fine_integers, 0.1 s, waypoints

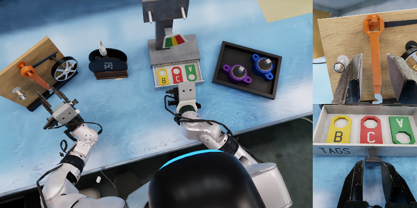R 303 -96 18, 81 -8 -58, -10 -100 0, 20. L 350 297 141, 82 48 31, 53 -84 -10, 28. Camera 80 40 720, 27 -6 -96, -23 -97 0
30262,-9618,1833,27502,-1278,14118,1987,34998,29719,14079,-15666,-3341,-20937,2826

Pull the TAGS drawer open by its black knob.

30178,-9540,1829,27493,-1214,14213,4126,34991,29717,14008,-15682,-3294,-20930,2846
